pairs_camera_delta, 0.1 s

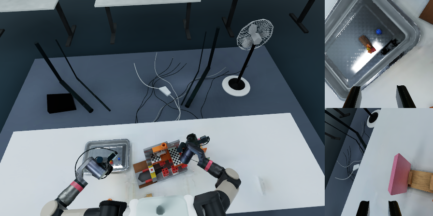R 233 225 1369, 33 -18 93, 41 91 3, 23. L -371 385 1272, -1 25 97, 76 63 -15, 46. Camera 1426, -2 -57 -82

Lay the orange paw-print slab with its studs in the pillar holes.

R: position x=+40 y=+20 z=+17 rotation rx=-12.6 ry=+0.7 rz=+4.6 | L: position x=+0 y=+0 z=+0 grip=+1
